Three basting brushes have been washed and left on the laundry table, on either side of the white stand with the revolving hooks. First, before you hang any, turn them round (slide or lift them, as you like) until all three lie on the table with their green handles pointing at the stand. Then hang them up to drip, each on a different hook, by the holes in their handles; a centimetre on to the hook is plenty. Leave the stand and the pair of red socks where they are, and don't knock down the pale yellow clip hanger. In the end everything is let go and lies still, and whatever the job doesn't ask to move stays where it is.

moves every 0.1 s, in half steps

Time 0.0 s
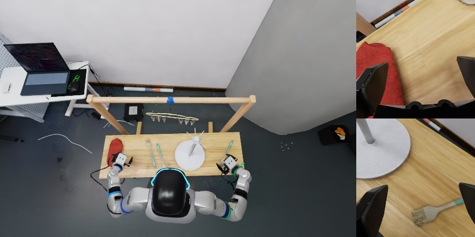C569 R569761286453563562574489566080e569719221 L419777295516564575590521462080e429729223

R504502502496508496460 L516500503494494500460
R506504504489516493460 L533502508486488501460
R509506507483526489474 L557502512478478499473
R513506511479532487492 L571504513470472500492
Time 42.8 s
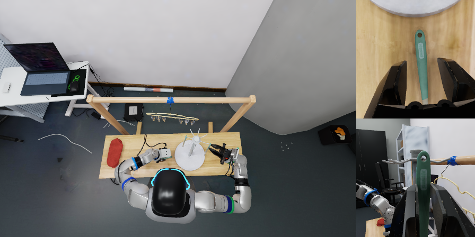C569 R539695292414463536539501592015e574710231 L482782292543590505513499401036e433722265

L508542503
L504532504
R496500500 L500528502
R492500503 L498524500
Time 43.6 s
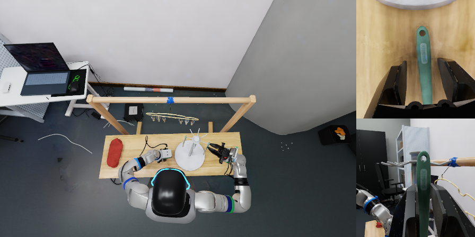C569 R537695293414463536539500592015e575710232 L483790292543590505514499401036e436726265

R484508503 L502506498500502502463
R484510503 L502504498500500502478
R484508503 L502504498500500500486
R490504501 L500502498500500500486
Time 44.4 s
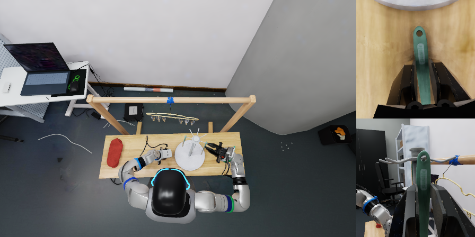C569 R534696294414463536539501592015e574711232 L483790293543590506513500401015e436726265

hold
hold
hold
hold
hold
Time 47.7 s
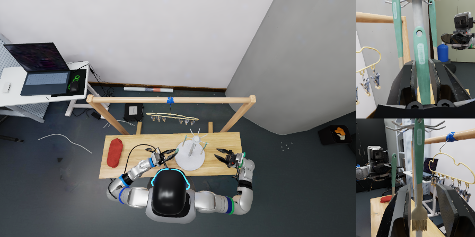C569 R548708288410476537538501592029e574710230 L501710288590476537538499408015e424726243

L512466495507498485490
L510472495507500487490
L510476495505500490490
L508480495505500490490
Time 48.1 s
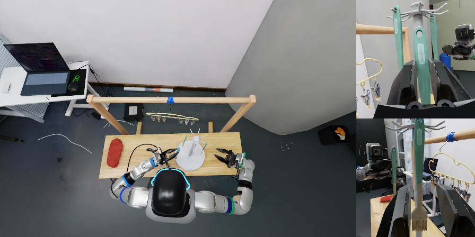C569 R548708288410476537538501592029e574710230 L503706289587468538540499408015e427728244

L508480495505500490490
L508480495505500490490
L506482496503500492490
L504488496
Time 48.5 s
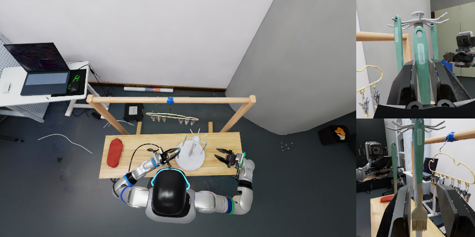C569 R548708288410476537538501592029e574710230 L504703289585464538541499409015e429730245

L502492494
L502494494
L502494494
L502494494
L502494494
L502494494
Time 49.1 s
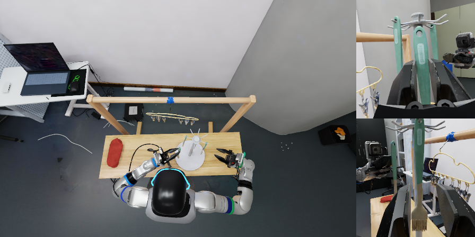C569 R548708288410476537538501592029e574710230 L504703288585463538540499409015e429730245

L500496496
hold
hold
hold
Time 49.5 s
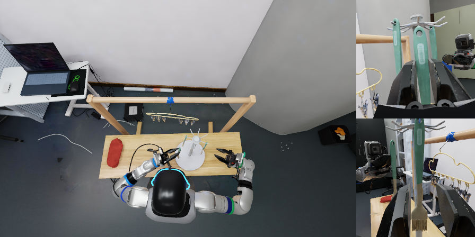C569 R548708288410476537538501592029e574710230 L504702288585462537540499408015e429730245

hold
L504492502
L508482503
L512474505
L515474507
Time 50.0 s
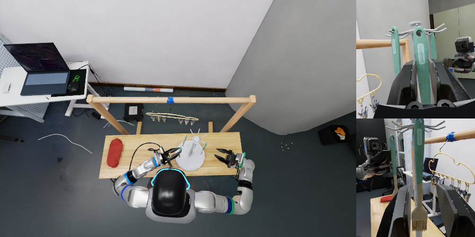C569 R548708288410476537538501592029e574710230 L506698288585462537540501408015e430730248

L515480507
L515486509
L511494507
L506500504
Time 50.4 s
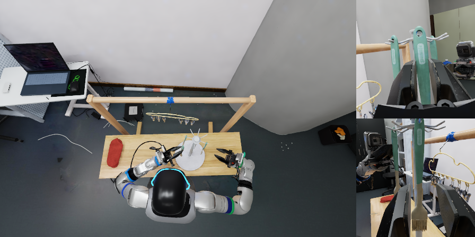C569 R548708288410476537538501592029e574710230 L508696289585462537540501408015e431730252

L502502502
hold
hold
hold
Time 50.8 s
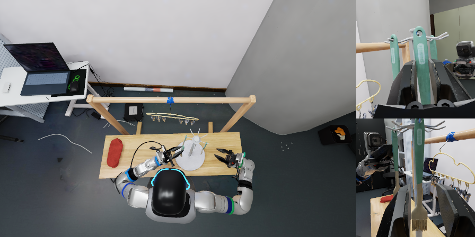C569 R548708288410476537538501592029e574710230 L508696289585462537540500408015e431730253

L504500506
L511500507
L513502509
L513506509
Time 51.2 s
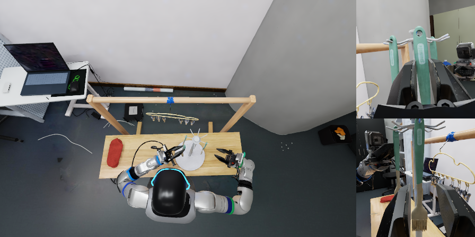C569 R548708288410476537538501592029e574710230 L509695290585462537540500408015e433730254

L513506509
L513506509
L513506509
L511506509
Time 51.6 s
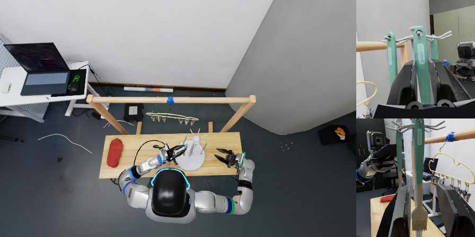C569 R548708288410476537538501592029e574710230 L511696291585462537539498408015e435731256

L507504508
L502502506
L500502504
hold
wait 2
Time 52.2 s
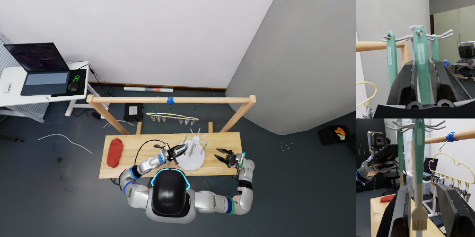C569 R548708288410476537538501592029e574710230 L512696292585462537539499408015e435731256

hold
hold
hold
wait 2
L500502500500500502515
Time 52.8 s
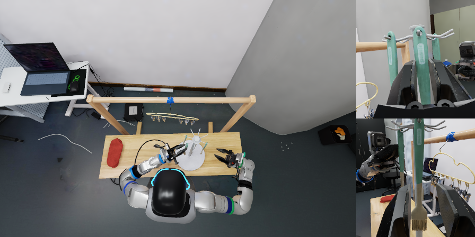C569 R548708288410476537538501592029e574710230 L512696292585462537540500408016e436731256

L502502500500500502515
L502500500500500500511
L500496498
L500496498
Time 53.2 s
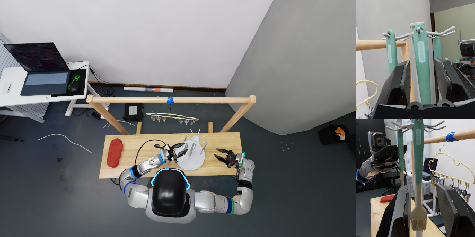C569 R548708288410476537538501592029e574710230 L512697292585463537540500408028e436731256

hold
hold
hold
L485504493
L471508486
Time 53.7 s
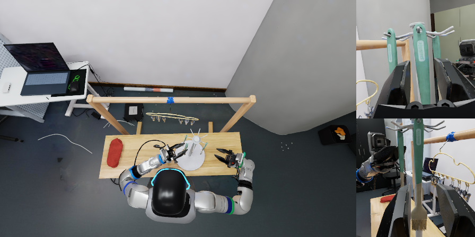C569 R548708288410476537538501592029e574710230 L511698291585463538540499408028e434731255

L457520481498500504500
L454522479498500506500
L459522481499502508500
L467516484498502504500
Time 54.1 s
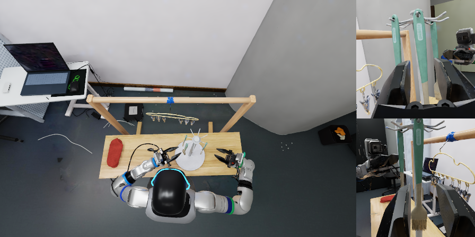C569 R548708288410476537538501592029e574710230 L504703288587469539541500409028e427728246

L477508489
L483508491498502502500
L485512493498500504500
L486514495496500506500
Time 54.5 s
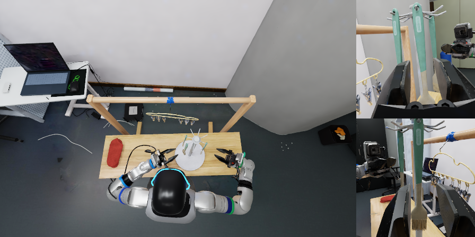C569 R548708288410476537538501592029e574710230 L501706287588472539540500409028e424725242

L488510495e484480493
L490510495498502504500
L490512495494500502500
L490516497492500503500
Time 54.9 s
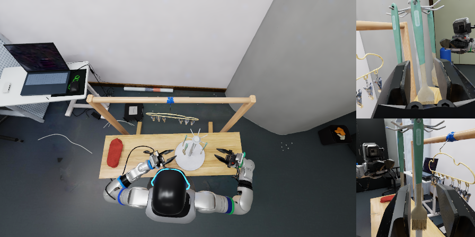C569 R548708288410476537538501592029e574710230 L499708286589475539540501408028e422722241

L492510499
L496502500
L496502502
L498502502
L498502502
